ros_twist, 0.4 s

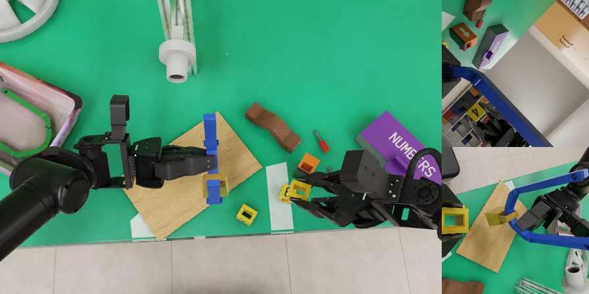R 384 -144 213, 27 71 -65, 93 -38 -2, 30. L 467 16 160, 1 -100 0, -71 -1 70, 12. Camera 207 4 978, 33 -1 -94, -4 -100 0

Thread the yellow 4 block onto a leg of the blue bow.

right_twist: {linear: {x: -0.007, y: 0.089, z: 0.199}, angular: {x: -0.02, y: 0.01, z: 0.33}}
right_gripper: {position: 0.016}
left_twist: {linear: {x: 0.000, y: 0.000, z: 0.000}, angular: {x: 0.00, y: 0.00, z: 0.00}}
left_gripper: {position: 0.000}
